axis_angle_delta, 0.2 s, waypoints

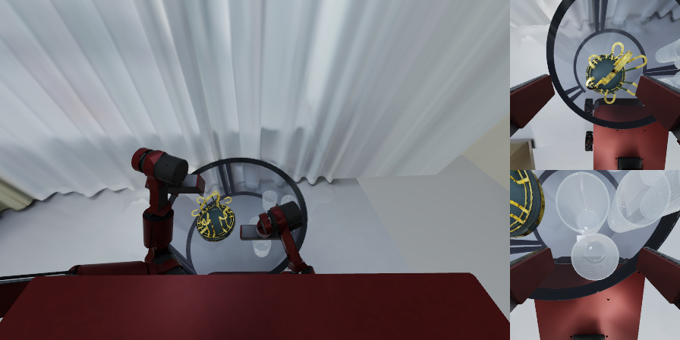R 375 -30 145, 26 0 -97, 0 -100 0, 92. L 479 251 309, 34 0 -94, 0 -100 0, 92. Base. Head 0 48. Camera 94 -2 858, 67 0 -74, -1 -100 -1

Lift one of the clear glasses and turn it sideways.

right position: 0.0 0.0 -4.0; rotation: -0.03 -0.32 -0.95 0.2
left position: -0.1 -0.1 0.0; rotation: 0.51 -0.72 -0.48 0.2
base: 0.0 0.0 -0.1
head: 0.0 -0.2
